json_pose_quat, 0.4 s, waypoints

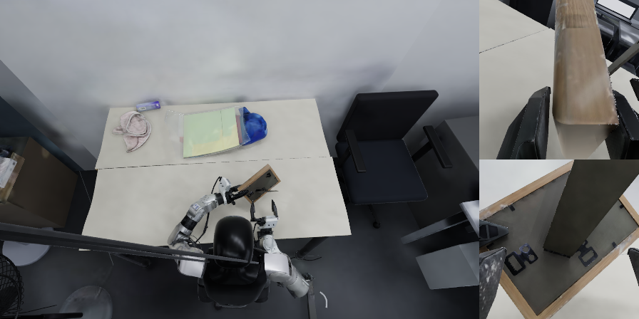R 267 -109 126, 97 10 22, 15 -97 -19, 80. L 322 -34 141, 43 -90 -10, -81 -43 40, 28. Camera -120 -19 1192, 49 1 -87, 2 -100 0
{"right": {"position": [0.267, -0.109, 0.126], "rotation": [0.117, -0.622, 0.027, -0.773], "gripper": 0.080}, "left": {"position": [0.322, -0.034, 0.141], "rotation": [0.466, 0.695, -0.260, 0.482], "gripper": 0.028}}

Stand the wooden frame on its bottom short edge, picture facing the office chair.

{"right": {"position": [0.253, -0.119, 0.116], "rotation": [0.067, -0.647, -0.009, -0.760], "gripper": 0.081}, "left": {"position": [0.336, -0.040, 0.152], "rotation": [0.372, 0.662, -0.402, 0.511], "gripper": 0.000}}
